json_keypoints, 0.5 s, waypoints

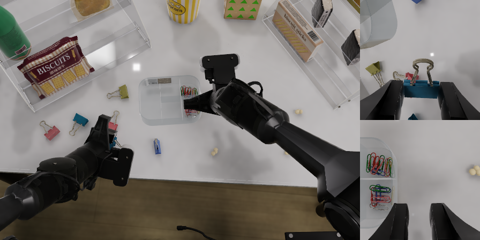R 352 -67 82, 42 5 -91, 12 -99 0, 18. L 254 171 53, 56 -20 -80, -77 24 -60, 31. Camera 7 6 850, 36 1 -93, 4 -100 0
{"right": {"points": [302.1, -72.8, 191.1, 349.8, -47.9, 82.2, 354.4, -85.7, 82.2]}, "left": {"points": [187.2, 195.9, 149.0, 234.9, 177.4, 37.4, 273.9, 165.1, 67.8]}}

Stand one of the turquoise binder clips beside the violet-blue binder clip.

{"right": {"points": [304.2, -73.0, 191.3, 350.5, -48.7, 81.7, 355.1, -86.1, 81.8]}, "left": {"points": [198.4, 197.3, 144.6, 229.9, 130.8, 46.8, 271.9, 133.2, 70.7]}}
